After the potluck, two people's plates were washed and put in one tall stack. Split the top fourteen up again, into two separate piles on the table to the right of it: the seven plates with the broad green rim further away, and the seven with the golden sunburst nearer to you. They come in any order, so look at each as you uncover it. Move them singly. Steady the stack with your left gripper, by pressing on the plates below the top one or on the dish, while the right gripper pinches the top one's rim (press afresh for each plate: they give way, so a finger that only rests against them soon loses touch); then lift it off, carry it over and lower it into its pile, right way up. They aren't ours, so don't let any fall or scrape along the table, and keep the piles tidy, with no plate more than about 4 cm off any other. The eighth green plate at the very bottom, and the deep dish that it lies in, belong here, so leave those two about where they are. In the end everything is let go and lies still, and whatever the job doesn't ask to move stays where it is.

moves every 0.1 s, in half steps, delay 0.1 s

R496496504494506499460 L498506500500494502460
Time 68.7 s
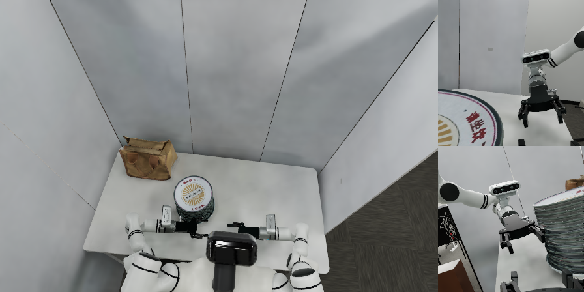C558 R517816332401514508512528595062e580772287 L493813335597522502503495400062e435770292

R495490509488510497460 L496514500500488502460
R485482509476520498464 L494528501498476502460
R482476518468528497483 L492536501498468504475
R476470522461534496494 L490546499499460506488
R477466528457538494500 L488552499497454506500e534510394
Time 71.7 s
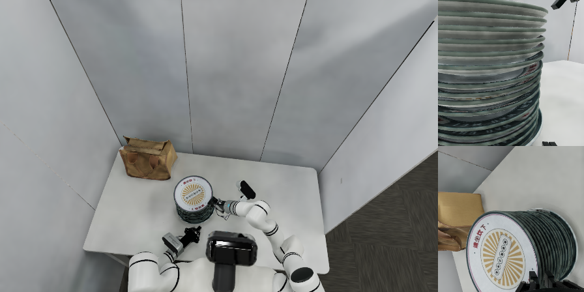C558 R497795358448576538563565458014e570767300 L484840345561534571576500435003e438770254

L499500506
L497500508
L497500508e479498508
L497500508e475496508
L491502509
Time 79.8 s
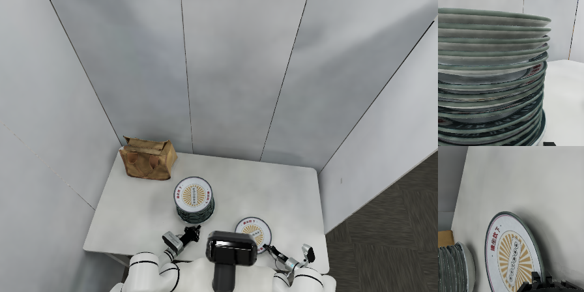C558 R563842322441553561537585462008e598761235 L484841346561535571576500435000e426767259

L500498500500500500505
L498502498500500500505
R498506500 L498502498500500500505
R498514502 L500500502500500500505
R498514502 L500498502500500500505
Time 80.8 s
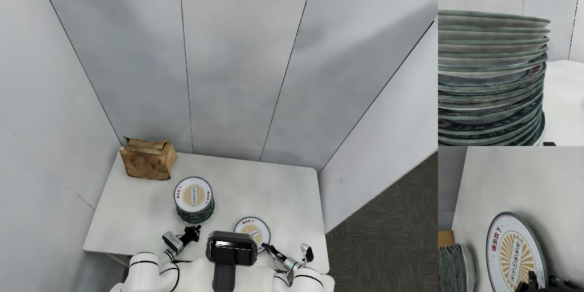C558 R562843323440552561536585463017e598762236 L484840346561534571576500435000e426767259

R518490482493500493508 L500500500500500500505
R522488478487500487505 L500500500500500500505
R531490469484500479500 L500500500500500500505
R539492464480500476500 L500500500500500500505
R530498473488498483500 L500500500500500500505
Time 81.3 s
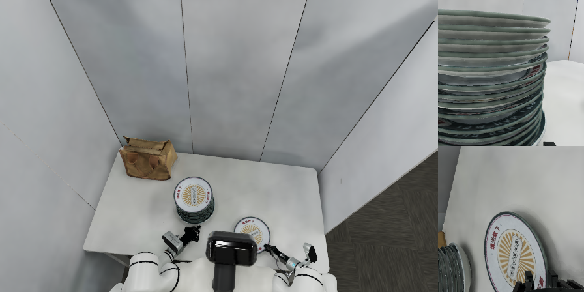C558 R566838318446564555542577452025e603755231 L484840346561534571576500435000e426767259

R521504488499496490500 L500500500500500500505
R507506493 L500500500500500500505
R508506495 L500500500500500500505
R506506497 L500500500500500500505
R506506497 L500500500500500500505
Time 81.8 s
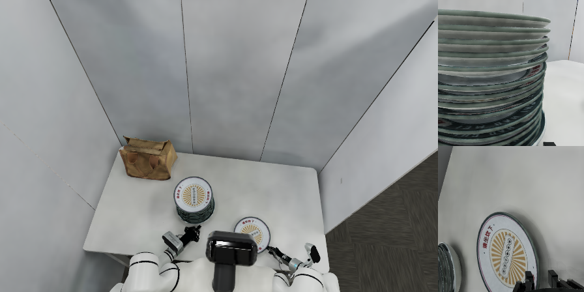C558 R568838317447566554546575453025e606751230 L484840346561534571576500435000e426767259

R504504498 L500500500500500500505
L500500500500500500505
L500500500500500500505
L500500500500500500505
R487482507498500498489 L500500500500500500505
R471462515498498498489 L500500500500500500505
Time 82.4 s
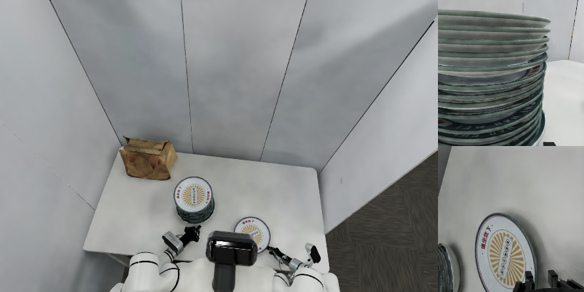C558 R567838317448567553545574451021e608750231 L484840346561534571576500435000e426767259

R452444529502494496493 L500500500500500500505
R443436537499492494500 L500500500500500500505
R436436544501488492500 L500500500500500500505
R434444548503488490500 L500500500500500500505
R426452549503488490500 L500500500500500500505
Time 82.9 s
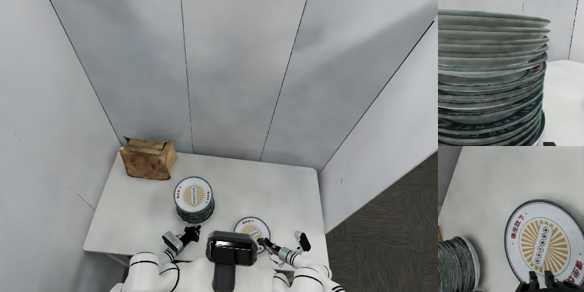C558 R551823326448570549549572451015e614749240 L484840346561534571576500435000e426767259

R418454552503488494500 L500500500500500500505
R411456553502490496500 L500500500500500500505
R409458553502490496500e441582594 L500500500500500500505
R407456555502490496500e434570609 L500500500500500500505
R404456551500492498500 L500500500500500500505
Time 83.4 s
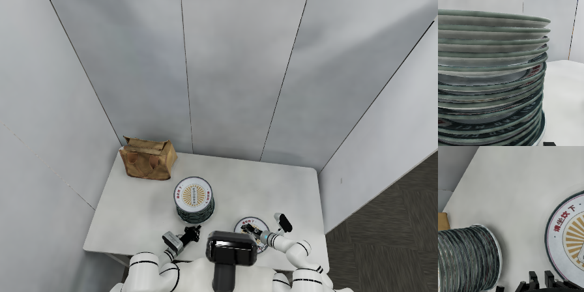C558 R531814338449574544557567453015e605764261 L484840346561534571576500435000e425767259

R405454553502490498500 L500500502500500500505e491498509
R406458551500490498500 L500502504500500500505e491500513
R406456549500490498500 L495502509500500500505
R406456547500490496500 L498502504500500500505
R416462542500492498500 L500500504500500500505
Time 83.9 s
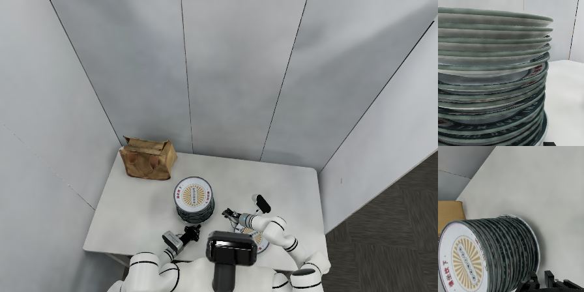C558 R509804352449576540562565456015e590768290 L483841347561534571576500435000e425767260

R423466535 L500500504500500500505
R444478525 L500500504500500500505
R456482518e482472544 L498500502500500500505
R477492510e497478530 L498500502500500500505
R494494505 L498500502500500500505
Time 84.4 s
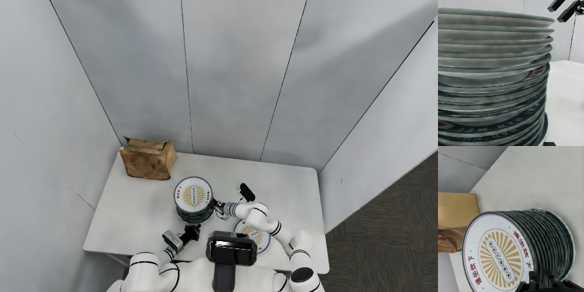C558 R496799358447576539563565458015e580763303 L483841347562534571575500434000e424767261

L500500500500500500505
L500500500500500500505
L500500502500500500505
R490510505 L500500500500500500505
R483522510 L500500500500500500505
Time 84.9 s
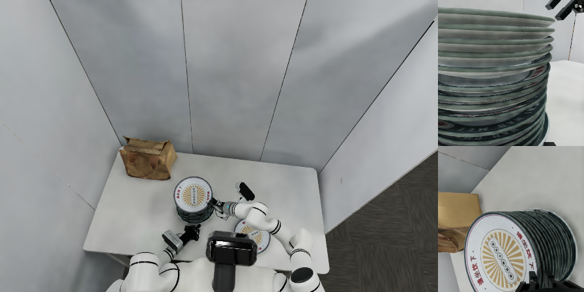C558 R496800359448576539563565458015e580762305 L483841347562534571575500434000e424767261

R483520510 L500500500500500500505
R487514507e507486515 L500500500500500500505
R490508505500500500485e514480519 L500500500500500500505
R501504506502500498485 L500500500500500500505
R502502502500500498492 L500500500500500500505
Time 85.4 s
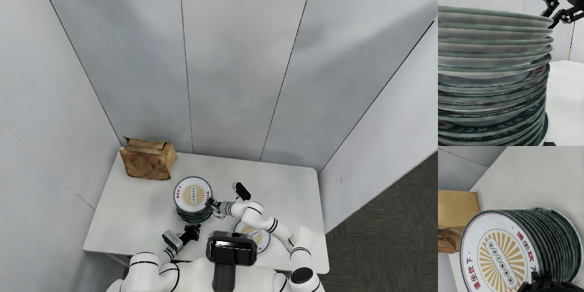C558 R493803360448576539563565458009e581760307 L483841347562534571575500434000e424767261

R502502502500500500492 L500500500500500500505
R506496497500500500492e515484511 L500500500500500500505
R510488495e519480514 L500500500500500500505
R517482492 L500500500500500500505
R519484488 L500500500500500500505
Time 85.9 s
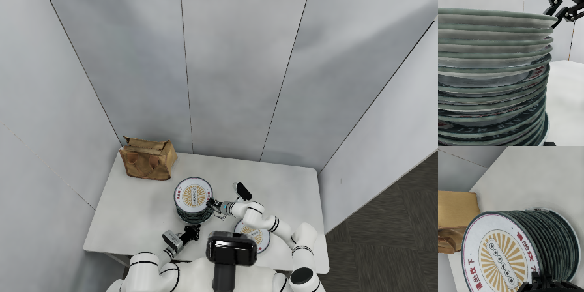C558 R495801359448576539564565458008e583758308 L483841347562534571575500434000e424767261

R517490488 L500500500500500500505
R517496488 L500500500500500500505
R509498493500500500514 L500500500500500500505
R502500498500500500512 L500500500500500500505
R496500500500500502509 L500500500500500500505
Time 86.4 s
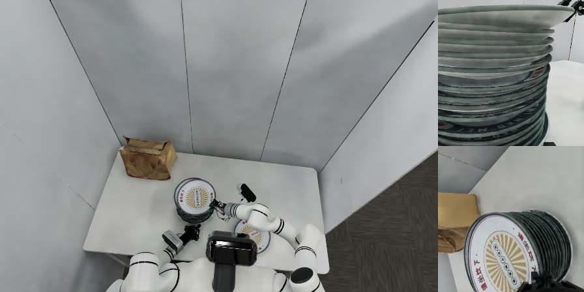C558 R498800357448576539564565458017e587759305 L483841347562534571575500434000e424767261

R496498500502500504500 L500500500500500500505
R492504503509498513500 L500500500500500500505
R488506505516498525500 L500500500500500500505
R493508507517502529500 L500500500500500500505
R493506509517502529500 L500500500500500500505
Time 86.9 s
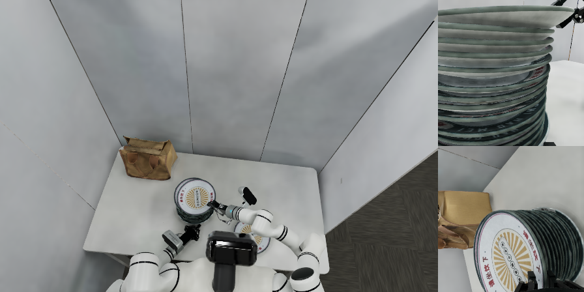C558 R496801358437563545554577466018e591763298 L483841347562534571575500434000e424767261

R497504506510502517481 L500500500500500500505
R504504504500502504481 L500500500500500500505
R500496502500500500492 L500500500500500500505
R498492500500500502492 L500500500500500500505
R498476500502500502492 L500500500500500500505
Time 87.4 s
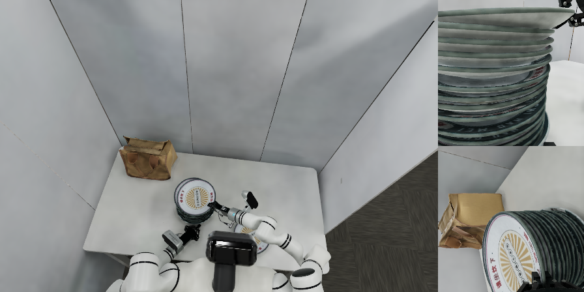C558 R496802359434558548548582469008e594766290 L483841347562534571575500434000e424767261

R498462502 L500500500500500500505
R494468505 L500500500500500500505
R494484501 L500500500500500500505
R496492500 L500500500500500500505
R494490501 L500500500500500500505
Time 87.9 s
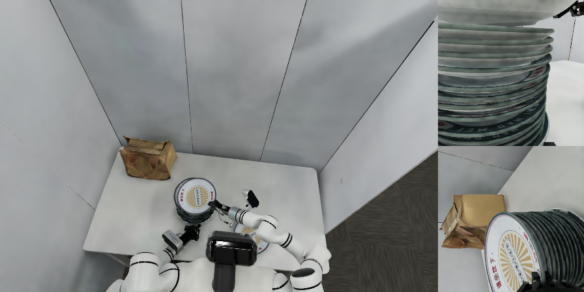C558 R496798359434558548549582469008e594766291 L483841347562534571575500434000e424767261

R494490501 L500500500500500500505
R494490501 L500500500500500500505
R496492500 L500500500500500500505
R498494502 L500500500500500500505
R498496502 L500500500500500500505
L500500500500500500505
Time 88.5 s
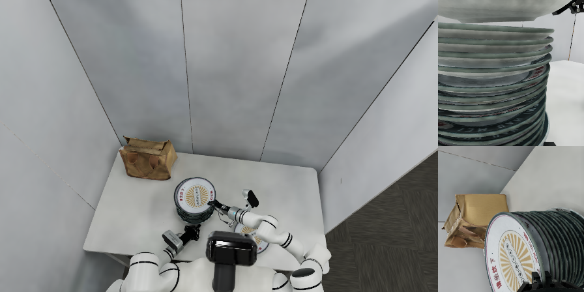C558 R495797359433557548548582469008e595765291 L483841347562534571575500434000e424767261

L500500500500500500505
L500500500500500500505
R512484495 L500500500500500500505
R523468492 L500500500500500500505
R557472485500504500492 L500500498500500500505
R584484476498506498492 L501500494500500500505
R602498472498508498492 L501500492500500500505
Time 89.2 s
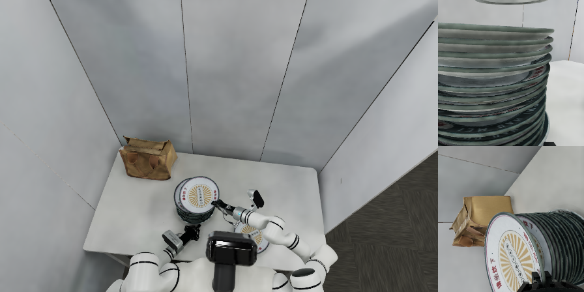C558 R504790356433556549546583469008e601762286 L483840347562534571576500435000e424767261

R606504472498508498492e564480412 L503500490500500500505
R605514466496508498492e557478398 L503500494500500500505
R601522460496508500492 L504500496500500500505
R594536457496508500492 L504500498500500500505
R592544457496508500492 L504500498500502500505
